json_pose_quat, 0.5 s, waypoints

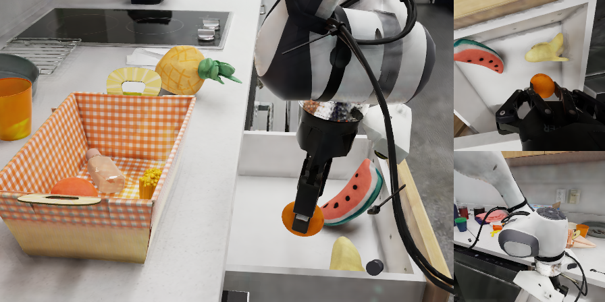R 437 -237 140, 13 5 -99, -8 100 4, 51. Camera 299 403 607, 32 -81 -49, -93 -37 0
{"arm": {"position": [0.437, -0.237, 0.140], "rotation": [0.066, -0.037, 0.997, 0.022], "gripper": 0.051}}

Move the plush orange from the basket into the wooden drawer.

{"arm": {"position": [0.460, -0.247, 0.075], "rotation": [0.075, -0.046, 0.996, 0.020], "gripper": 0.011}}
